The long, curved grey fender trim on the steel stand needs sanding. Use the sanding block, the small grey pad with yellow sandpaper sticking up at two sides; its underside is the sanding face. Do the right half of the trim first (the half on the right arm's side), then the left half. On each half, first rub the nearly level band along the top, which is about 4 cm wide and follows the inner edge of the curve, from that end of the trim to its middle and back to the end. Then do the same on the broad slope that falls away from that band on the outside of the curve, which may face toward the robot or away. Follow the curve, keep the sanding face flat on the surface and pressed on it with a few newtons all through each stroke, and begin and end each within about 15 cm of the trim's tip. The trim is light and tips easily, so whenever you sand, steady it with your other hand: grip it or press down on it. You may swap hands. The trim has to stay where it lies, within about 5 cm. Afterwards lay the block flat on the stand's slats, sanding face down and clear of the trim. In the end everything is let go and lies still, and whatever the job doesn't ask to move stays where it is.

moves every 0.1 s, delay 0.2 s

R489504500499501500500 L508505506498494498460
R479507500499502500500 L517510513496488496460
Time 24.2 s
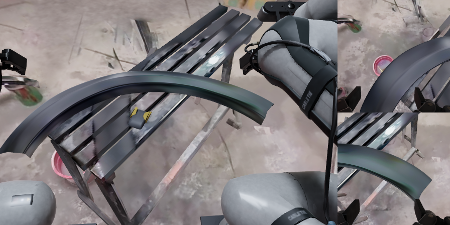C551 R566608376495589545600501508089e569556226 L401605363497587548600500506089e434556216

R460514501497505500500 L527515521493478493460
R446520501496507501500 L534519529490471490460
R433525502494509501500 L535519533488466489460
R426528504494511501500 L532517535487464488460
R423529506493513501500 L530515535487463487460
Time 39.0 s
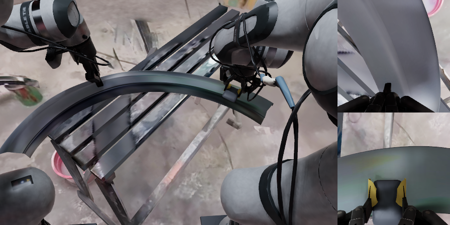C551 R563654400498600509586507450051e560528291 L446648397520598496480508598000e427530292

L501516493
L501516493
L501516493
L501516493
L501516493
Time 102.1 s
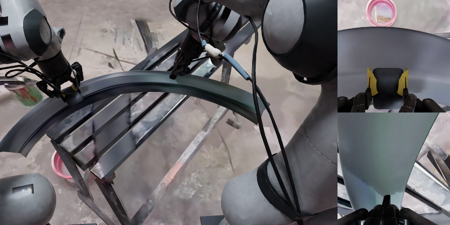C551 R508651413457590491508494400000e556533315 L424649384511599502574491566052e429528278

R506517494498498499500 L505500505
R506517494498498499500 L505500505
R506517494499498499500 L505500505
R506517494498498499500 L505500505
R506517494498498499500 L504500505
R506517494499498499500 L503500505
R506517494498498499500 L502500504
R506517494498498499500 L501500502
R506517494498498499500
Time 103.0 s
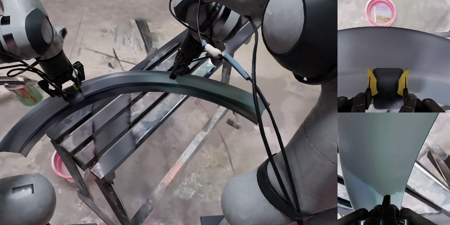C551 R508651413457590491508494400000e556533315 L425649385511599502575491565052e429528278

R506517494498498499500
R506517494498498499500 L499500498
R506517494499498499500 L499499497
R506517494498498499500 L499499497
R506517494498498499500 L493502493497501501490
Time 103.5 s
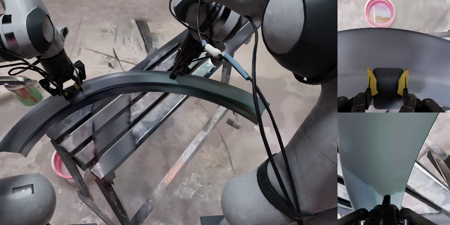C551 R508651413457590491508494400000e556533315 L425649386511599501576491565052e428528280

R506517494498498499500 L488504490495501502490
R506517494499498499500 L478504480498498502490
R506517494499498499500 L471505471501494501490
R506517494499498499500 L464506461504491501490
R506517494499498498500 L467506462504492501490
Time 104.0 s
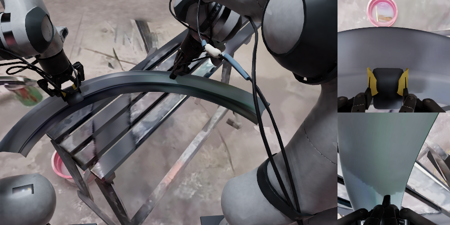C551 R508651413457590491508494400000e556533315 L423649385510600499576493564052e429528279

R506517494499498498500 L466507458506491501490
R506517494499498498500 L467507458507489501490
R507517494499498498500 L465507456508488500490
R507517494498497498500e500503507 L471507463508490500490
R507517494499497498500 L472508461509490501490
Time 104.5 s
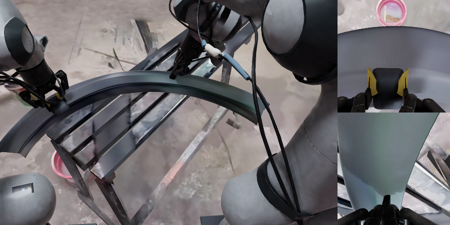C551 R508651413457590491508494400000e556533315 L413650373509600501569493572052e431529269

R507517494499497498500 L473509460509489501490
R507517494499497498500 L472510456510488502490
R507517494499497498500 L476509462509490501490
R507517494499497498500 L479502463508491499490
R507517494499497498500 L483495465508491495490
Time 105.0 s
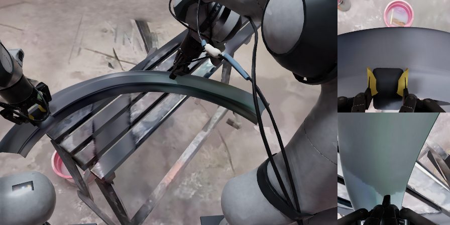C551 R508651413457590491508494400000e556533315 L404652361509599508559489580052e435532257

R507517494499497498500 L476494475503491488490
R507517494499497498500 L471494484498491482490
R507517494499497498500 L464501494494492478490
R507517494499497498500 L461508503491493475490
R507517494499497498500 L469511508492495481490
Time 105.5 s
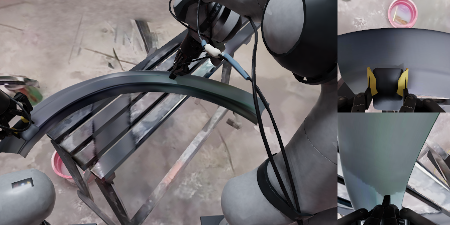C551 R508651413457590491508494400000e556533315 L396651350517598510549482585052e437534250

R507517494499497498500 L471515510491496480490
R507517494499497498500 L475515510492497481490
R507517494499497498500 L480510508494498483490
R507517494499497498500 L480509507495498484490
R507517494499497498500 L483507506496498485490
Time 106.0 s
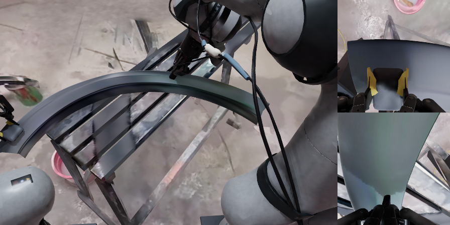C551 R508651413457590491508494400000e556533315 L386654350539592501539482590052e424529269

R507517494499497498500 L485506505497498486490
R507517494499497498500 L487505505498498488490
R507517494499497498500 L492503506499498491490
R507517494499497498500 L494503505499498491490
R507517494499497498500 L496503504499498489490
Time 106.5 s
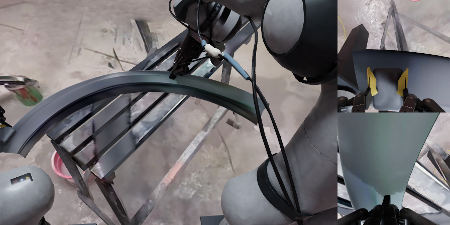C551 R508651413457590491508494400000e556533315 L380657349551586495535484592052e413529283

R507517494499497498500 L496504503499498488490
R507517494499497498500 L494505502499497487490
R507517494499497498500 L495505503500498490490
R507517494499497498500 L496503504501498492490
R507517494499497498500 L499500505502499495490
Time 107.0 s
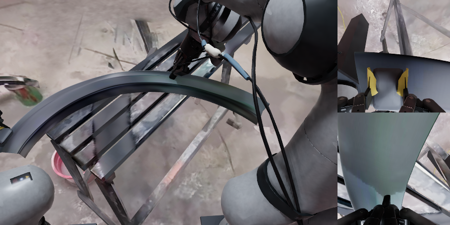C551 R508651413457590491508494400000e556533315 L378659349560580491533486593052e407530290

R507517494499497498500 L501498506503499496490
R507517494499497498500 L501496505503498497490
R507517494499497498500 L502496505503498497490
R507517494499497498500 L501497503503499498490
R507517494499497498500 L501498501
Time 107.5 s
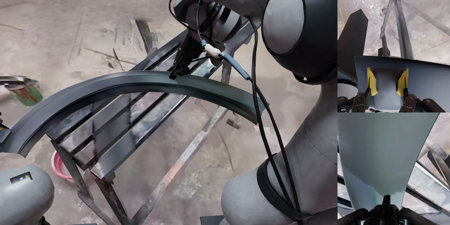C551 R508651413457590491508494400000e556533315 L377660349563577491532485594052e404532294

R507517494499497498500
R507517494499497498500
R507517494499497498500
R507517494499497498500
R507517494499497498500
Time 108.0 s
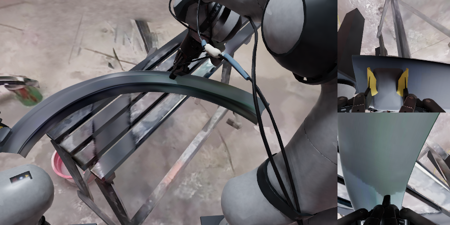C551 R508651413457590491508494400000e556533315 L377659350564577493531483594052e404532294

R507517494499497498500
R507517494499497498500 L510504511500501504490
R507517494499497498500 L520508522500503507490
R507517494499497498500 L520508522500502508490
R507517494499497498500 L521506531499505509490
R507517494499497498500 L519502535499507509490
R507517494498497498500 L500500500500500500490
R507517494498497498500 L500500500
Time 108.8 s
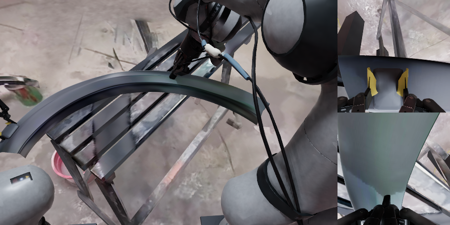C551 R508651413457590491508494400000e556533315 L381660355562578491535483592052e405532295

R507517494498497498500 L496502492
R507517494498497498500 L496502493
R507517494498497498500 L499502496
R507517494498497498500 L501502498
R507517494498497498500 L501502498
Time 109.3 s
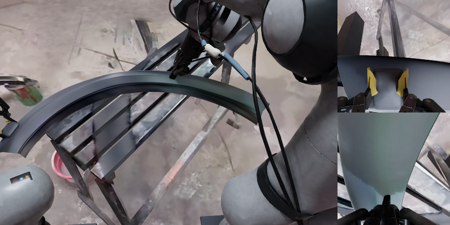C551 R508651413457590491507494400000e556533315 L381659355562578491536482592052e405532295

R507517494498497498500 L501502498
R507517494498497498500 L501502498
R507517494498497498500 L501502499
R507517494498497498500
R507517494498497498500
R507517494498497498500
R507517494498497498500
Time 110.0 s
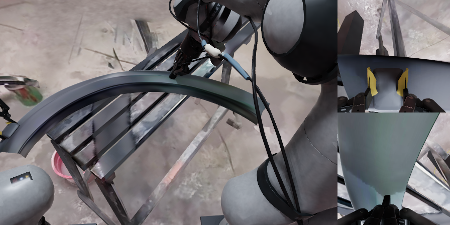C551 R508651413457590491507494400000e556533315 L381660355562578491535483592052e405532295

R507517494498497498500 L501503508500501504490
R507517494498497498500 L503504515500501506490
R507517494498497498500 L508504528500504508490
R507517493498497498500 L513503540499507508490
R507517493498497498500 L515502541499507507490
R507517493498497498500 L520501543498508506490
R507517493498497498500 L500500500500500500490
R507517493498497498500 L500500500500500500490
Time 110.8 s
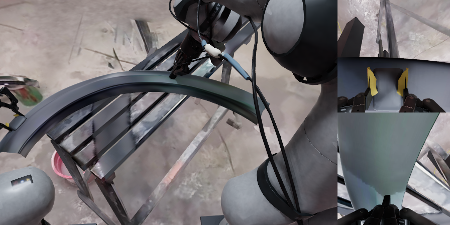C551 R508651413457590491507494400000e556533315 L385659362558581488542483589052e407532296

R507517493498497498500 L497501495
R507517493498497498500 L498501496
R507517493498497498500 L499500497
R507517493498497498500 L499500498
R507517493498497498500 L499500498
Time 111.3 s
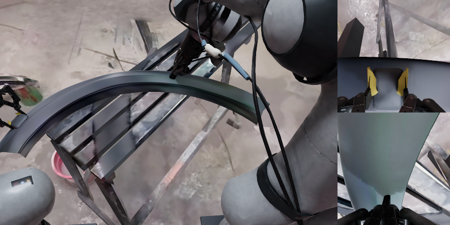C551 R508651413457590491507494400000e556533315 L385659363558581488543483589052e407532297

R507517493498497498500
R507517493498497498500
R507517493498497498500
R507517493498497498500
R507517493498497498500
R507517493498497498500 L504500507500500503490
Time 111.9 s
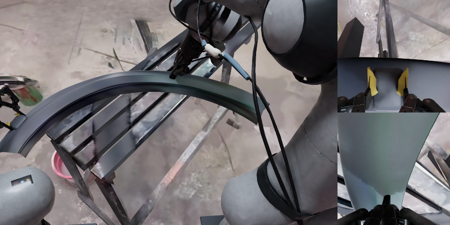C551 R508651413457590491507494400000e556533315 L385659362558581488542482589052e407532297

R507517493498497498500 L506501514499499505490
R507517493498497498500 L512500526499502506490
R507517493498497498500 L518500537498505506490
R506517493498497498500 L522500545497507506490
R506517493498497498500 L518502541497506506490
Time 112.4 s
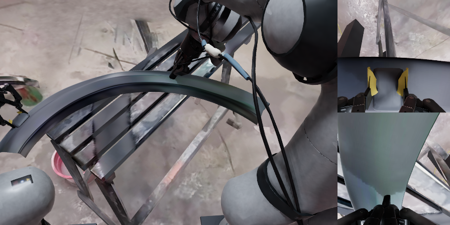C551 R508651413457590491507494400000e556533315 L387658365556582487545483588052e407532297

R506517493498497498500 L520504541496507505490
R506517493498497498500 L521505540496508505490
R506517493498497498500 L523504541496509505490
R506517493498497498500 L519504534495508505490
R506517493498497498500 L500500500500500500490
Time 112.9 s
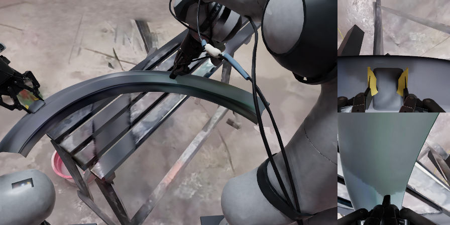C551 R508651413457590492507494400000e556533315 L396656378551584482555484582052e409533301

R506517493498497498500 L500500500
R506517493498497498500 L494501493
R506517493498497498500 L495501494
R506517493498497498500 L497500496
R506517493498497498500 L499500497
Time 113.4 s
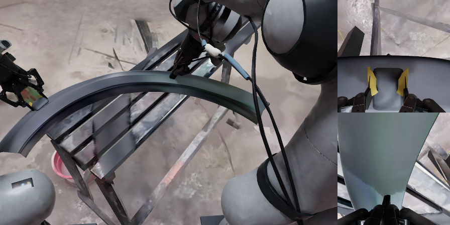C551 R508651413457590492507494400000e556533315 L397656379550584481556484581052e409533302

R506517493498497498500 L499500497
R506517493498497498500 L500500498
R506517493498497498500
R506517493498497498500
R506517493498497498500
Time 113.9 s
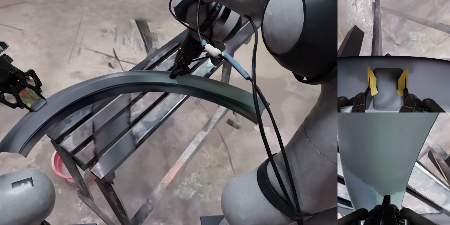C551 R508651413457590492507494400000e556533315 L396656378551584482555484582052e408533302

R506517493498497498500
R506517493498497498500
R506517493498497498500
R506517493498497498500
R506517493498497498500
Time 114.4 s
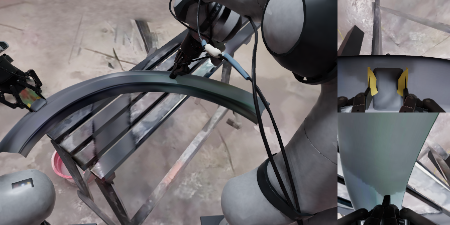C551 R508651413457590492507494400000e556533315 L396656378551584482555484582052e409533302

R506517493498497498500
R506517493498497498500 L500505509498501503490
R506517493498497498500 L500509517496503505490
R506517493498497498500 L507509526495505506490
R506517493498497498500 L513509533494507506490
R506517493498497498500 L521507538494508506490
R506517493498497498500 L500500500500500500490
R506517492498497498500 L500500500500500500490
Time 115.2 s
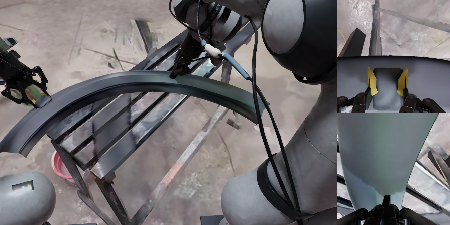C551 R508651413457590492507494400000e556533315 L399656382548585479559486579052e409534304

R506517492498497498500 L494501493
R506517492498497498500 L494501494
R506517492498497498500 L495501495
R506517492498497498500 L496501496
R506517492498497498500 L496501496
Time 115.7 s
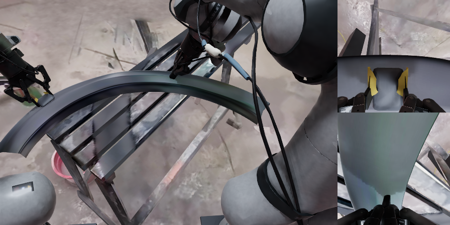C551 R508651413457590492507494400000e556533315 L401655383548585479560486579052e409534305

R506517492498497498500 L496501496
R506517492498497498500 L497500497
R506517492498497498500 L498500498
R506517492498497498500
R506517492498497498500
R506517492498497498500
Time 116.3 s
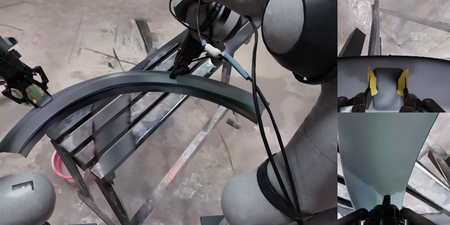C551 R508651413457590492507494400000e556533315 L399656382548585479559486579052e409534304

R506517492498497498500
R506517492498497498500 L494498503499501505490
R506517492498497498500 L486497505498502510490
R506517492498497498500 L472496490498497509490
R506517492498497498500 L462495478498491506490
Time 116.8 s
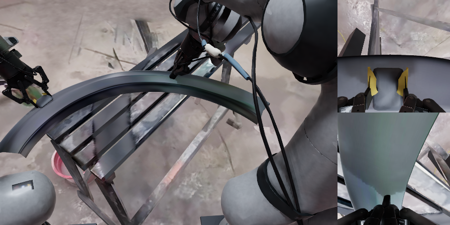C551 R508651413457590492507494400000e556533315 L400655382547585479561486578052e409534303

R506517492498497498500 L453498459499484501490
R506517492498497498500 L447503442499480498490
R506517492498497498500 L453508435500480496490
R506517492498497498500 L462510436501482494490
R506517492498497498500 L478510452502486495490
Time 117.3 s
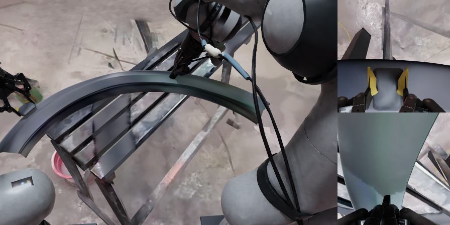C551 R508651413457590492507494400000e556533315 L386656371548586482551490585052e408532299

R506517492498497498500 L488509467503489497490
R506517492498497498500 L495507484503493499490
R506517492498497498500 L498504494502495500490
R506517492498497498500 L498501500502497500490
R506517492498497498500 L497500503
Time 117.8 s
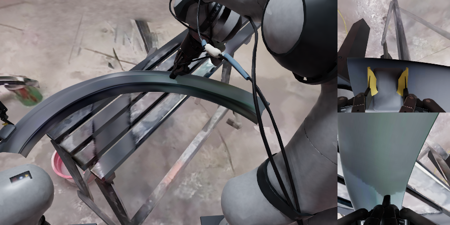C551 R508651413457590492507494400000e556533315 L379660353555583490537487592052e408531292

R506517492498497498500 L495499504
R506517492498497498500 L495499504
R506517492498497498500 L494499504
R506517492498497498500 L494499504
R506517492498497498500 L495499503
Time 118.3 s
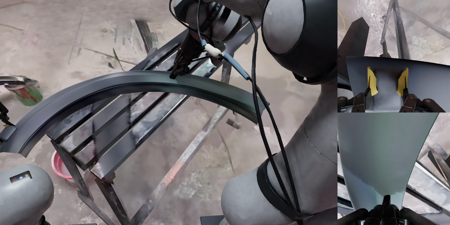C551 R508651413457590492507494400000e556533315 L380660352556582491536486592052e408530291

R506517492498497498500 L497499503
R506517492498497498500 L499499502
R506517492498497498500 L501499502
R506517492498497498500 L501500502
R506517492498497498500
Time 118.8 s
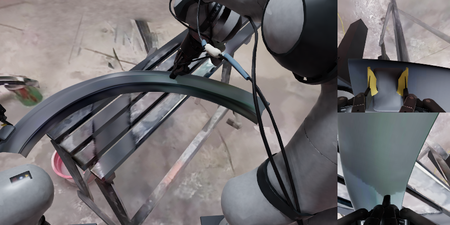C551 R508651413457590492507494400000e556533315 L378660353556583493534485593052e408530291

R506517492498497498500
R506517492498497498500
R506517492498497498500
R506517492498497498500
R506517492498497498500
R506517492498497498500
R506517492498497498500 L504503511497502502490
R506517492498497498500 L507505522495505504490
R506517492498497498500 L514504534495508506490
R506517492498497498500 L518503542495511507490
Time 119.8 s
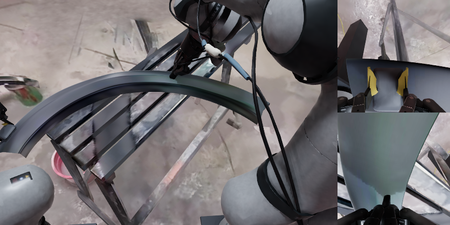C551 R508651413457590492507494400000e556533315 L379660354555583492535485592052e408530291

R506517492498497498500 L520502544495512507490
R506517492498497498500 L513502533495510506490
R506517492498497498500 L515502531495509505490
R506517492498497498500 L517501531495509504490
R506517492498497498500 L521499534495511504490
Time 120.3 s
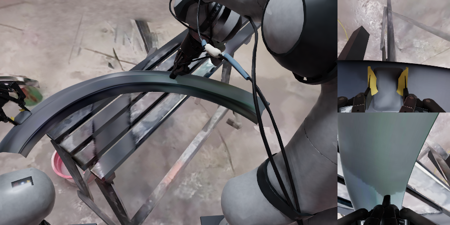C551 R508651413457590492507494400000e556533315 L387659368548586485547489587052e409532297

R506517492498497498500 L518500528495509504490
R506517492498497498500 L521500529495509504490
R506517492498497498500 L522501529494510503490
R506517492498497498500 L525500533494511504490
R506517492498497498500 L521501526494509503490
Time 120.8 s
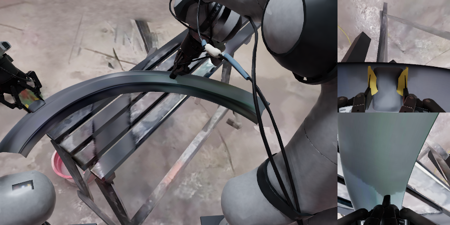C551 R508651414457590492507494400000e556533315 L394658380542588480557491582052e410533302

R506517492498497498500 L523502526494509503490
R506517492498497498500 L525502526494510503490
R506517492498497498500 L528502529494511503490
R506517492498497498500 L524502524494509503490
R506517492498497498500 L527503525494509502490
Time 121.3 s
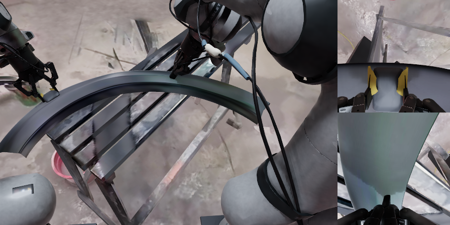C551 R508651414457590492507494400000e556533315 L403657391536590475567494574052e410536309

R506517492498497498500 L528504525493509502490
R506517492498497498500 L531504527493510503490
R506517492498497498500 L524505522494508503490
R506517492498497498500 L527505522494509503490
R506517492498497498500 L529505522494509503490
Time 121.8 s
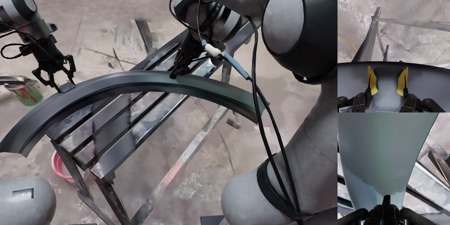C551 R508651414457590492507494400000e556533315 L415656401531590469576496565052e412539317

R506517492498497498500 L500500500500500500490
R506517492498497498500 L500500500
R506517492498497498500 L492500494
R506517492498497498500 L491500494
R506517492498497498500 L495500495
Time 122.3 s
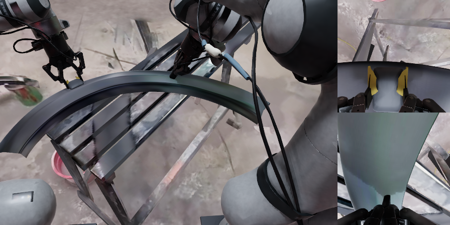C551 R508651414457590492507494400000e556533315 L420656405529590468578497562052e413541320

R506517492498497498500 L498500495
R506517492498497498500 L499500495
R506517492498497498500 L499500495
R506517492498497498500 L499499496
R506517492498497498500 L499499497
R506517492498497498500
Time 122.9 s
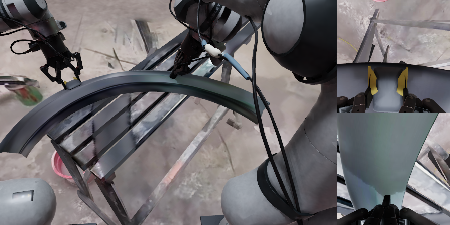C551 R508651414457590492507494400000e556533315 L418656404529590468578497563052e413541319

R506517492498497498500
R506517492498497498500 L502500501
R506517492498497498500 L502501501
R506517492498497498500
R506517492498497498500
